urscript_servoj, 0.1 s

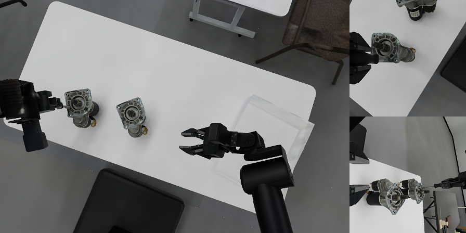R joints -69 -51 80 -84 -52 10 73, 452 -121 285, -26 82 -50, 96 21 -17, 35. L joints -143 59 -155 -113 3 -16 -60, 407 300 299, 10 2 -99, -55 84 -4, 23. Camera 430 -98 1156, 9 4 -99, 36 -93 0
servoj([-1.2118, -0.8946, 1.3931, -1.4729, -0.9091, 0.1725, 1.2719]) # right
rq_move(172) # right
servoj([-2.4973, 1.0232, -2.7077, -1.9795, 0.0537, -0.2773, -1.0546]) # left
rq_move(200) # left

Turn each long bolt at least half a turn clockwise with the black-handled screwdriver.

rq_move(171) # right
servoj([-2.4600, 1.0365, -2.6589, -1.9450, -0.0498, -0.4373, -1.0336]) # left
rq_move(255) # left
